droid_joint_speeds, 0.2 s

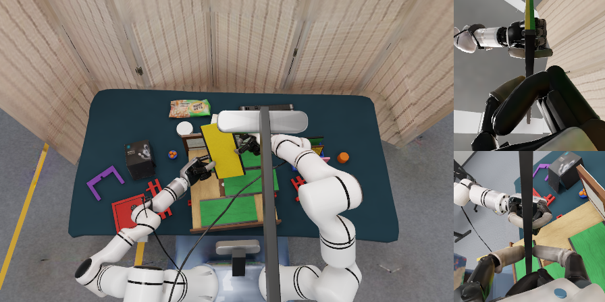R joints 134 -55 -42 -90 27 -21 30, 424 -7 301, -26 78 -56, 81 -15 -57, 7, tips 14 97 111, 5 110 147, -8 77 94, -25 82 77, -43 75 77. L joints -8 -102 -62 -104 -56 13 76, 402 63 253, 31 -73 61, 81 -14 -58, 7, tips 15 98 109, 43 107 137, 34 76 79, 51 74 70, 61 80 51. Camera 15 45 1238, 40 -2 -92, -3 -100 1

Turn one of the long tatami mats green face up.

[0.00, 0.00, 0.00, 0.01, 0.00, 0.00, 0.00, 1.00, 0.000, 0.000, 0.000, 0.000, 0.000, 0.000, 0.000, 0.000, 0.000, 0.000, 0.000, 0.000, 0.000, 0.000, 0.000, 0.00, 0.00, 0.00, 0.00, 0.00, 0.00, 0.00, 0.71, 0.011, -0.008, 0.025, 0.005, 0.039, 0.016, 0.000, 0.000, 0.000, 0.000, 0.000, 0.000, 0.000, 0.000, 0.000]
